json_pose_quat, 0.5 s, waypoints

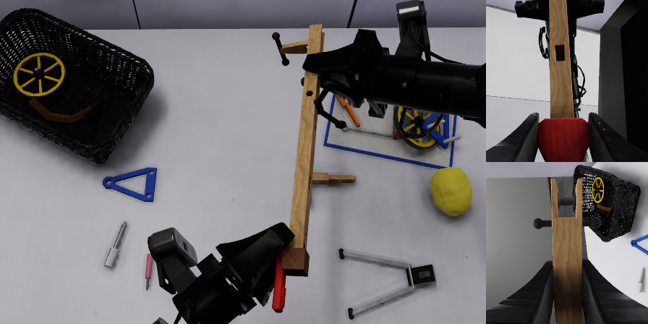R 428 -72 310, 35 88 -31, -11 -29 -95, 18. L 202 -25 322, 61 -78 16, 6 24 97, 35. Camera 28 14 931, 40 0 -92, 1 -100 0
{"right": {"position": [0.428, -0.072, 0.310], "rotation": [0.575, -0.797, 0.149, -0.111], "gripper": 0.018}, "left": {"position": [0.202, -0.025, 0.322], "rotation": [0.742, 0.589, 0.269, 0.176], "gripper": 0.035}}

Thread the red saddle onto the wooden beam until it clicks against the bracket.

{"right": {"position": [0.424, -0.072, 0.311], "rotation": [0.577, -0.797, 0.149, -0.097], "gripper": 0.000}, "left": {"position": [0.202, -0.022, 0.324], "rotation": [0.741, 0.587, 0.273, 0.181], "gripper": 0.000}}
